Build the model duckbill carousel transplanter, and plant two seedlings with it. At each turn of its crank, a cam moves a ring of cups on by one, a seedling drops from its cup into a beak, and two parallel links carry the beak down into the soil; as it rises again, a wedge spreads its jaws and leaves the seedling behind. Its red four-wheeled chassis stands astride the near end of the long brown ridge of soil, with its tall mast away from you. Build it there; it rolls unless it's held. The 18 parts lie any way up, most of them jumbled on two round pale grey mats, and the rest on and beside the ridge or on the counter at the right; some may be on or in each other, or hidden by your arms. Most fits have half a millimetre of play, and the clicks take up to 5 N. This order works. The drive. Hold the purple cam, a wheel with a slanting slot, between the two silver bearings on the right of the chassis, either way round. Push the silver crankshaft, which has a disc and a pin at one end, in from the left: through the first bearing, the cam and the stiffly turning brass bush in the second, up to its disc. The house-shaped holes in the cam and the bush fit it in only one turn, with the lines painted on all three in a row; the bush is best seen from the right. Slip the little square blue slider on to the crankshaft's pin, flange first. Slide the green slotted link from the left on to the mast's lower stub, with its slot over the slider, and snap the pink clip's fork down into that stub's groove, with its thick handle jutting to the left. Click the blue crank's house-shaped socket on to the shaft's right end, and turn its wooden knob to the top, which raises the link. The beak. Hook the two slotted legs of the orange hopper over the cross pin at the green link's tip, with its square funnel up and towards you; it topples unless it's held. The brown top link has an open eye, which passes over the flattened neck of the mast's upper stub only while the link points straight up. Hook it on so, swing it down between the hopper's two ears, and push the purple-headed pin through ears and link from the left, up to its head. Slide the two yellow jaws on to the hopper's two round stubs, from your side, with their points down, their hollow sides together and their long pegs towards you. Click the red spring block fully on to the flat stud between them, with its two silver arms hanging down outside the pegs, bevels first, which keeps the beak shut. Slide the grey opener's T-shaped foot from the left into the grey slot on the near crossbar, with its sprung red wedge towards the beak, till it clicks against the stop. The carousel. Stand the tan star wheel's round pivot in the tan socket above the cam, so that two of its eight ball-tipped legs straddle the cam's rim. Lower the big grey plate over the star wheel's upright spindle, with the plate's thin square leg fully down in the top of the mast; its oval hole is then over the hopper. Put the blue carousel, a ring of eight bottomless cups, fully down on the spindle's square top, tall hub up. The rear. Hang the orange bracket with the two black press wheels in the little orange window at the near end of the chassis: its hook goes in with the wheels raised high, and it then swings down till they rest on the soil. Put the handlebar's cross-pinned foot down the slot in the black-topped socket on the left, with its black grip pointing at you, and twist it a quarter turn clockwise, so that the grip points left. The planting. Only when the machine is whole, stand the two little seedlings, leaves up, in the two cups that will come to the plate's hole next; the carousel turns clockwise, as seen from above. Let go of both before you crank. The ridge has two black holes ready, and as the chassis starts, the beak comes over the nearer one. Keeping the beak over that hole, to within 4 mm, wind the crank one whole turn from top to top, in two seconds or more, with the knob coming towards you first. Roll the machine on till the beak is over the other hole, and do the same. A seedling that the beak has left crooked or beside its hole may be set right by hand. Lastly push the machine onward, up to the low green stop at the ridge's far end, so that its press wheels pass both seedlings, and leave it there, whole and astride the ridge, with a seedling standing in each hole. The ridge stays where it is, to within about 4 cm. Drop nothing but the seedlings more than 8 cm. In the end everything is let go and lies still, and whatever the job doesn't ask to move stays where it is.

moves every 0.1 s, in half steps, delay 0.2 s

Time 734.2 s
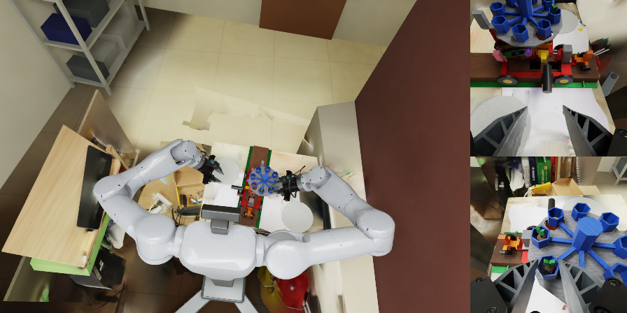C561 R547795371431572512518500598022e611707301 L490796383560579489482500402039e393738341

R510498498 L521520493
R513498499 L523522492500500504500
R512496501 L521524493
R513498499 L521524493500500504500
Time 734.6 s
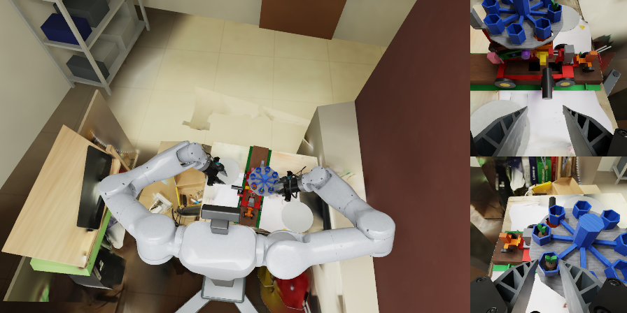C561 R548795371431572512518500598022e611707300 L495799382558581490482501402039e396739344

R513498499 L519524494501500506500
R513496501 L521524493
R512496501 L519522494500502504500
R514498502 L515524493
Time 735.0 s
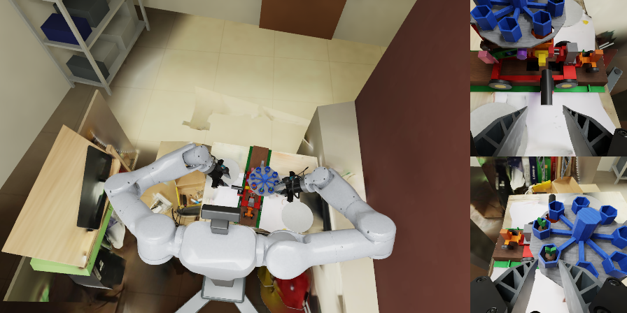C561 R551795370431572512518500598022e611708299 L499804381555583491482501402039e399742346

R518500501 L517524494500500504500
R520502504 L515526495
R520502504 L516526493500500504500
R519502503 L515528495
